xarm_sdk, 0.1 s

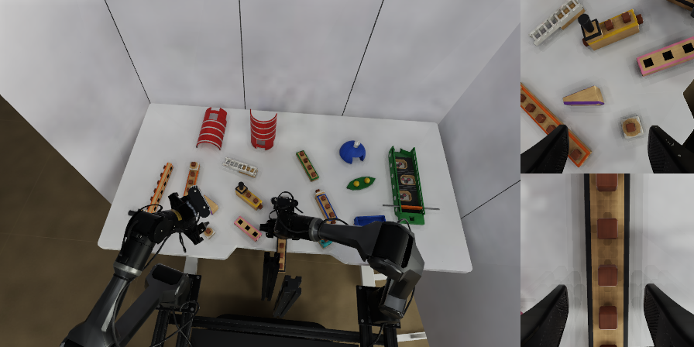R 189 -4 28, 25 0 -97, -2 -100 0, 55. L 164 237 183, 48 -27 -83, -77 -58 -26, 56. Camera -149 49 993, 49 3 -87, 7 -100 1
right.set_servo_cartesian([188.6, -3.6, 28.3, -179.8, -14.6, -1.0])
right.set_gripper_position(464)
left.set_servo_cartesian([163.9, 237.4, 182.8, -162.9, -29.1, -61.7])
left.set_gripper_position(481)

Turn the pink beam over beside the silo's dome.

right.set_servo_cartesian([172.3, -26.3, 65.4, -179.6, -10.8, -1.6])
right.set_gripper_position(476)
left.set_servo_cartesian([182.9, 179.9, 156.5, -167.7, -19.0, -88.7])
left.set_gripper_position(472)
